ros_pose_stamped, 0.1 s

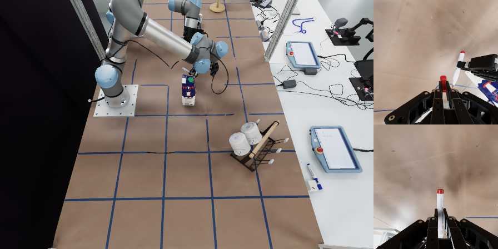R 464 -197 64, -52 26 -82, -28 -95 -13, 14. L 425 -113 127, -21 -50 -84, 53 -78 33, 11. Camera 434 -1122 1008, 0 49 -87, 100 -1 -1
right_pose: {position: {x: 0.4639, y: -0.1973, z: 0.0641}, orientation: {x: -0.946, y: 0.114, z: 0.286, w: 0.103}}
right_gripper: {position: 0.0141}
left_pose: {position: {x: 0.4253, y: -0.1131, z: 0.1272}, orientation: {x: 0.927, y: 0.245, z: -0.172, w: 0.225}}
left_gripper: {position: 0.0109}

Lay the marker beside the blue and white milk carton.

right_pose: {position: {x: 0.4613, y: -0.2120, z: 0.0563}, orientation: {x: -0.975, y: 0.022, z: 0.209, w: 0.076}}
right_gripper: {position: 0.0000}
left_pose: {position: {x: 0.4318, y: -0.1155, z: 0.1024}, orientation: {x: 0.913, y: 0.297, z: -0.204, w: 0.194}}
left_gripper: {position: 0.0000}
